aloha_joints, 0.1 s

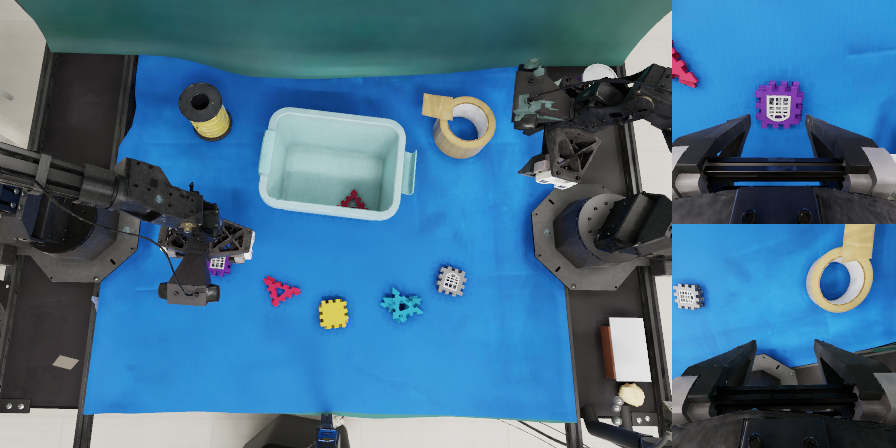R joints -34 -36 44 5 71 -25, 104 -294 190, 5 21 -98, 98 -18 1, 60. L joints -3 -1 48 -13 46 99, -47 224 33, -16 5 -99, 6 100 4, 60. Camera -158 20 819, 21 -2 -98, 1 -100 2
[-0.057, -0.020, 0.844, -0.225, 0.798, 1.726, 0.99, -0.593, -0.635, 0.767, 0.087, 1.243, -0.434, 0.99]

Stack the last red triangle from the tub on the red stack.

[-0.058, -0.051, 0.834, -0.218, 0.831, 1.708, 1.00, -0.593, -0.635, 0.767, 0.087, 1.243, -0.434, 1.00]
